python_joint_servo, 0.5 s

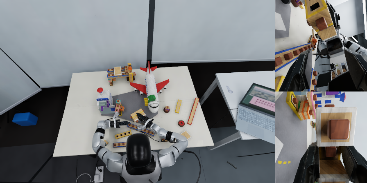R joints -44 -52 62 -16 -31 16 -12, 336 -10 126, 72 69 -6, 7 1 100, 31. L joints -55 50 -42 35 -77 58 -74, 282 63 122, -1 -100 -2, -35 -1 94, 51. Camera -83 6 1153, 52 -3 -85, -9 -100 -2
right.servo_j([-0.760, -0.900, 1.074, -0.272, -0.539, 0.271, -0.217])
right.gripper.move(0.031)
left.servo_j([-0.968, 0.878, -0.735, 0.613, -1.344, 1.006, -1.287])
left.gripper.move(0.051)

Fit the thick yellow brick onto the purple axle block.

right.servo_j([-0.827, -0.905, 0.989, -0.333, -0.182, 0.282, 0.100])
right.gripper.move(0.018)
left.servo_j([-0.771, 1.074, -0.600, 0.304, -1.302, 0.663, -1.201])
